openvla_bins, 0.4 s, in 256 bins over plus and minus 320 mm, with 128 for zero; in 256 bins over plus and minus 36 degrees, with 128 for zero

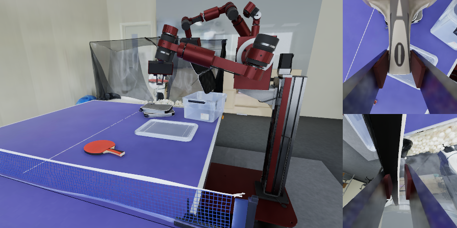R 184 -500 1557, 28 65 71, -84 -19 51, 15. L -81 -215 1264, -9 79 60, 99 2 13, 30. Camera 482, 0 -96 -29

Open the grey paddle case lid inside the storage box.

129 191 145 116 128 126 0 128 128 128 128 128 128 0
